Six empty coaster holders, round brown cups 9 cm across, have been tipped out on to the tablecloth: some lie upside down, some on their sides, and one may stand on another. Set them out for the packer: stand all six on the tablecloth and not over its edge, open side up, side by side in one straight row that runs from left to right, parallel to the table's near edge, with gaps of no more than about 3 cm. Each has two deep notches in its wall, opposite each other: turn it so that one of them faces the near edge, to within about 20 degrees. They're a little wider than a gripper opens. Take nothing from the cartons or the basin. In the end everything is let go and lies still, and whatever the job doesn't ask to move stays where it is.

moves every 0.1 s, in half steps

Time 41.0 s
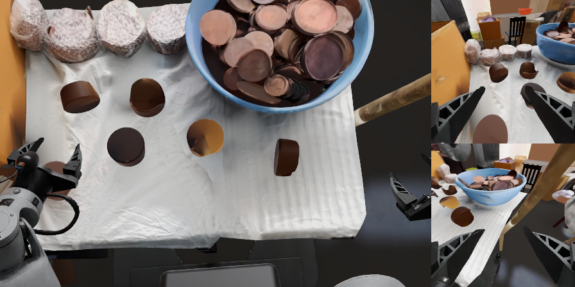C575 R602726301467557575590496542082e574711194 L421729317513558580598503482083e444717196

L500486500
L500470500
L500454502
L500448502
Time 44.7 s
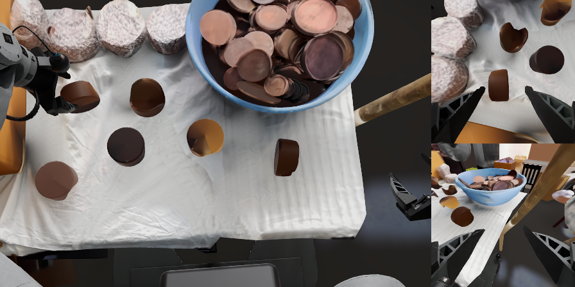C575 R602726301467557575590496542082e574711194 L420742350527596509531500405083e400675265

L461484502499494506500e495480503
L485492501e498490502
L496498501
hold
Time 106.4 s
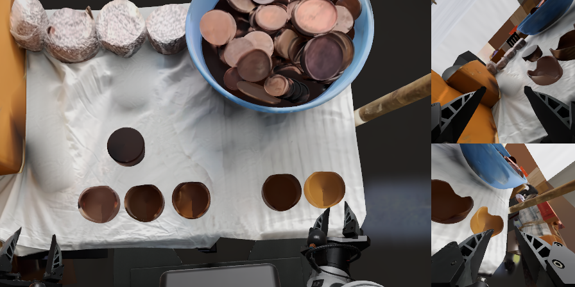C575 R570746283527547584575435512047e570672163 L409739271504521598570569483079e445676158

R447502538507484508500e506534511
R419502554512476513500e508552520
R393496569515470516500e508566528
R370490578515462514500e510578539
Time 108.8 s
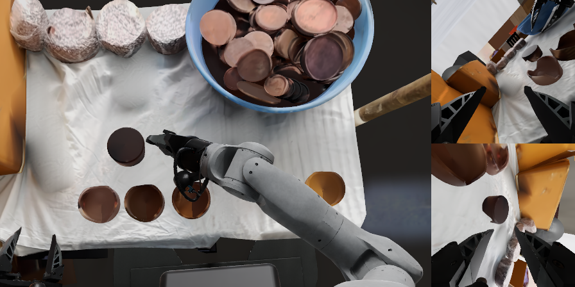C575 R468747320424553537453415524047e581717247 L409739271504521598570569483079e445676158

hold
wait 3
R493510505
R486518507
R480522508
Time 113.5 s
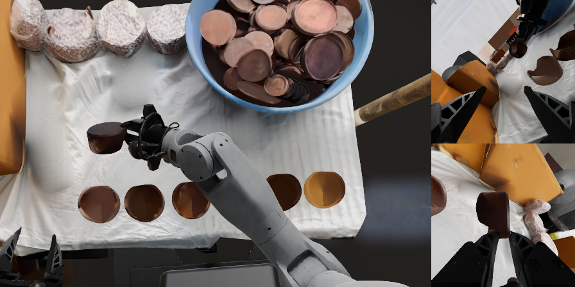C575 R448747328422551536500442582017e551723243 L409739271504521598570569483079e445676158

R503496476488504518490e513504476
R504494470485504521490e517504469
R507492469482506525490e520504465
R509488467482508527490e523504462
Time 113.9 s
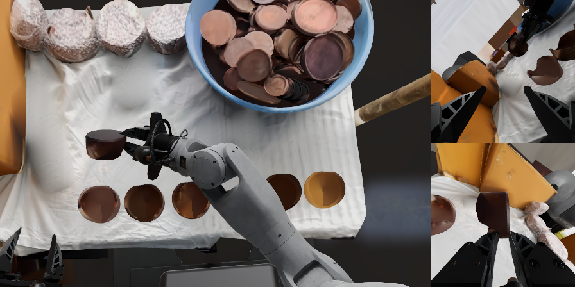C575 R449744322416541534512453587017e554724237 L409739271504521598570569483079e445676158

R513488466480510528490e524502456
R520484465475512531490e525502452
R526480467474514535490e527500449
R531478470472516535490e530496447
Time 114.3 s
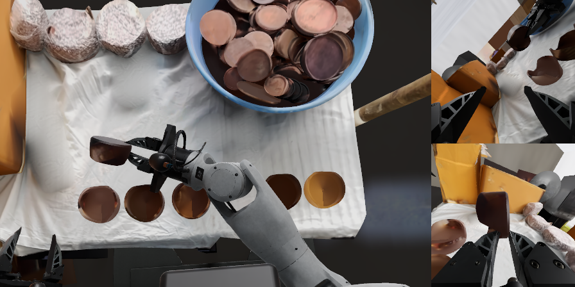C575 R453740316411526536530474592017e560724228 L409739271504521598570569483079e445676158

R537480473470518534490e530494445
R544478477468520536490e531490443
R552482478466522536490e534486440
R559484482466524536490e534484440
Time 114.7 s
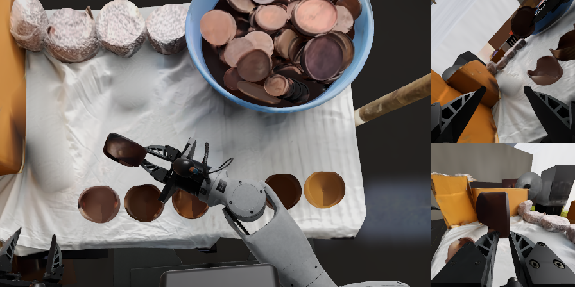C575 R462735312412512546546507588017e566722217 L409739271504521598570569483079e445676158

R565488485464524535490e534480440
R568496486462526533490e535476442
R572500487460526532490e535472442
R571506485459526530490e535470444
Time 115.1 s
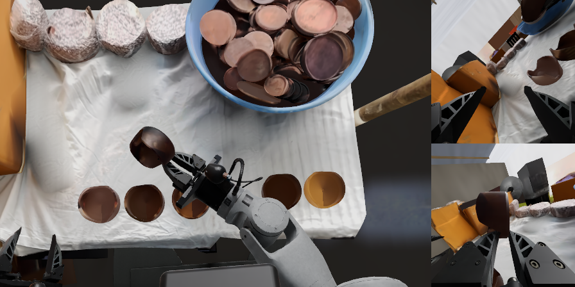C575 R476733310420505560556543571017e573717205 L409739271504521598570569483079e445676158

R575512486457528528490e534466446
R572516481457526528490e534464448
R570524478458524526490e533462452
R567528476456524523490e532460456
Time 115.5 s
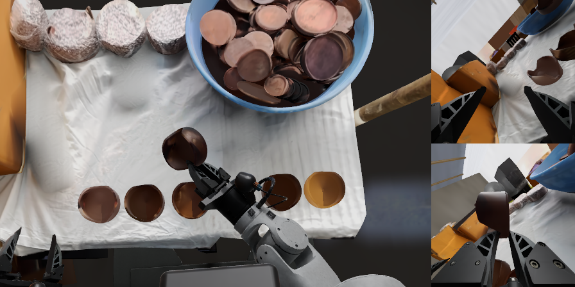C575 R491737307431511572555573541017e579710196 L409739271504521598570569483079e445676158

R564532471457524521490e531458460
R557532465458522522490e528458463
R551534462459520520490e528458467
R545534461459516518490e525460471
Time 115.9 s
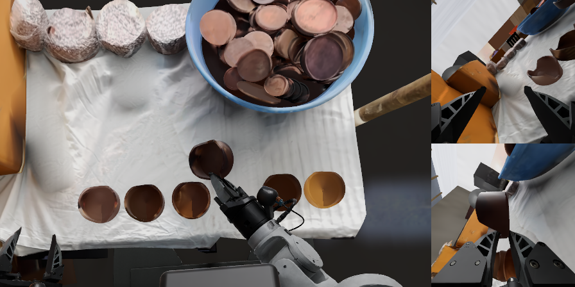C575 R502744301440524576546589507017e585702189 L409739271504521598570569483079e445676158

R539532459462514516490e524462474
R534530458464514513490e523464478
R525528458467512511490e520466482
R519524459469510512490e517470485
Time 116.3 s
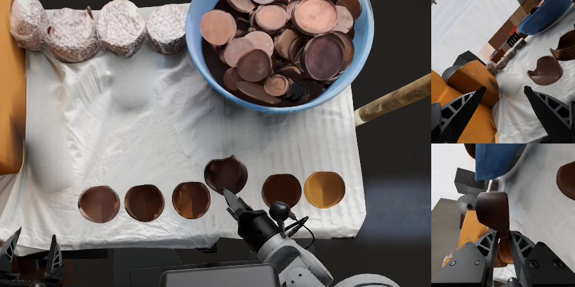C575 R509751293445538574536591480017e589695185 L409739271504521598570569483079e445676158

R516520463473508511490e515472487
R513514468480506508490e513476488
R510512473484504507490e510480492
R507508479487504503490e509486496
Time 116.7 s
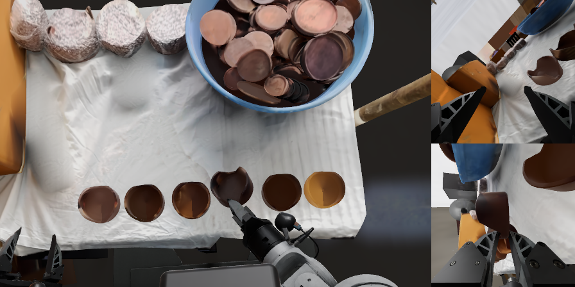C575 R511754287446546570530589465017e591691183 L409739271504521598570569483079e445676158

R503504486491502502490e507492497
R499498496e502496498
hold
hold
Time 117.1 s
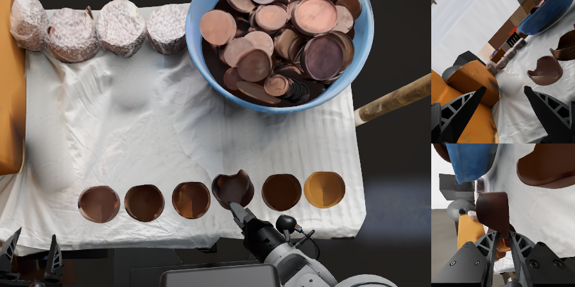C575 R511754286446547569529588463017e591691182 L409739271504521598570569483079e445676158

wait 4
R498512500500504500490
R496524501500506502490
R494532501497508503490
R495526503497508503490
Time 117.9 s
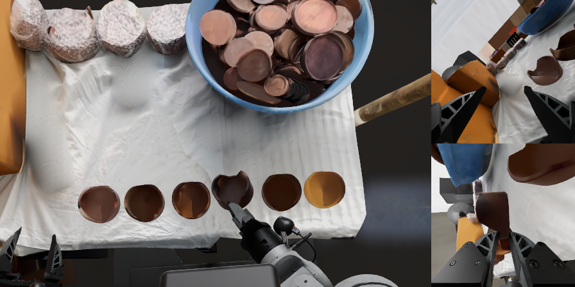C575 R511759286448547571526588461017e589693182 L409739271504521598570569483079e445676158

R496520501
R498514502
R498508502500500500540
R498502500500500500540
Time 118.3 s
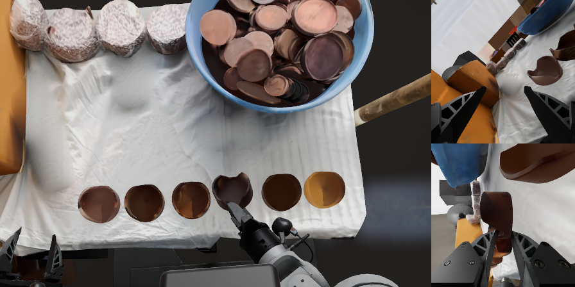C575 R511761287449547572525588460034e587694182 L409739271504521598570569483079e445676158

R498500500500500500534
R498502500500500500514
hold
hold
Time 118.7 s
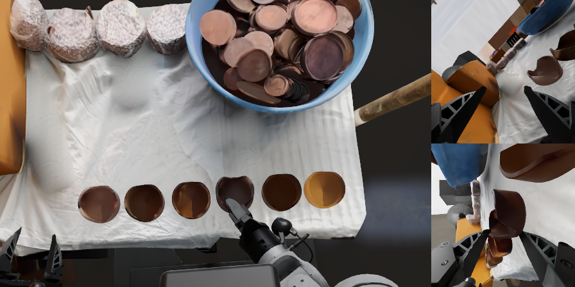C575 R511761286449547572525588460058e587694182 L409739271504521598570569483079e445676158

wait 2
R508500490
R514500481
R520502474
R517500477
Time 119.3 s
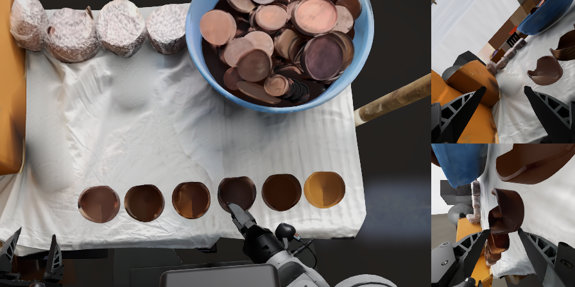C575 R513761283449547572524588460058e589690181 L409739271504521598570569483079e445676158

R517482477
R517462477
R512456484
R506460493
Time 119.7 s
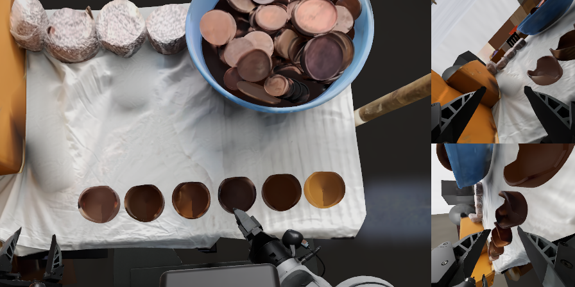C575 R515754280449547572525588460058e593683178 L409739271504521598570569483079e445676158

R502458498500500500522
R500454500500500500522
R500470498500500500512
R502490498
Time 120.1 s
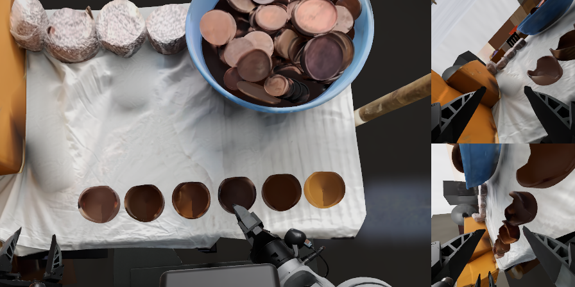C575 R515747280449546572524589460079e594680177 L409739271504521598570569483079e445676158

hold
hold
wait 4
R505498507502498498500e500500500
R519488525514498493500e498502500
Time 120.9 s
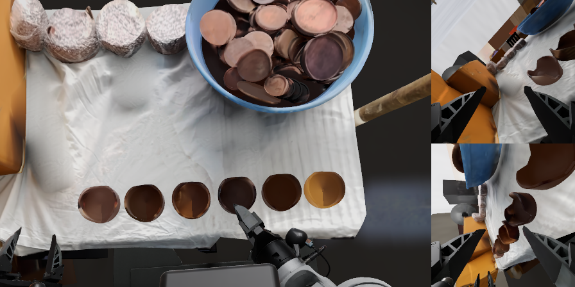C575 R516747281448546573526589463079e594679177 L409739271504521598570569483079e445676158

R540474550528496484500e496504499
R559464566538494476500e494506499
R573452577548492467500e492508498
R583444577552488460500e490508498
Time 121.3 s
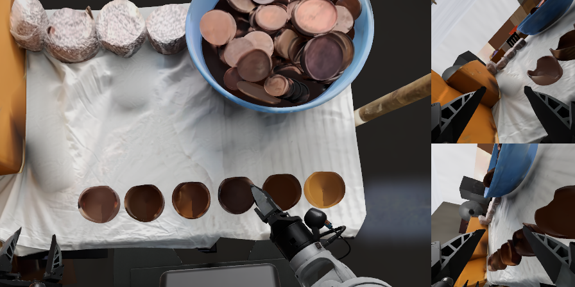C575 R528738293451532581544589491079e593680177 L409739271504521598570569483079e445676158

R590442569553484452500e489508496
R596446560551482445500e487508495
R600456546544480440500e487508495
R605464535536480438500e487508495
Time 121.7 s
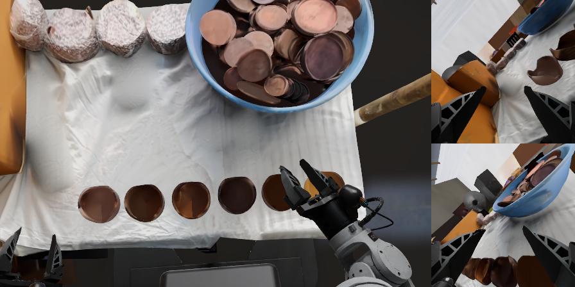C575 R546728304448524582573562528079e591682176 L409739271504521598570569483079e445676158

R610474522526482436500e487506495
R616484511518486436500e487506495
R618490501511490441500e487506495
R618494495504494446500e487506495
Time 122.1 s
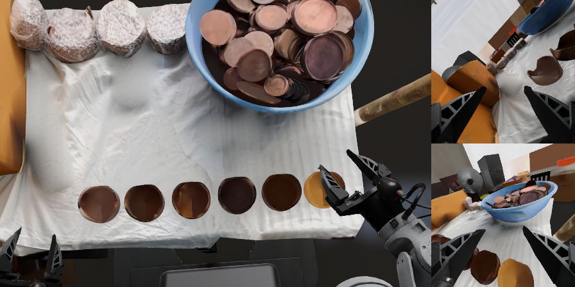C575 R568726304452537580588522542079e588683175 L409739271504521598570569483079e445676158

R610496491500498453500e489504496
R595494488498500463500e491504496
R574496487496502472500e493502496
R546496494498502483500e494502499
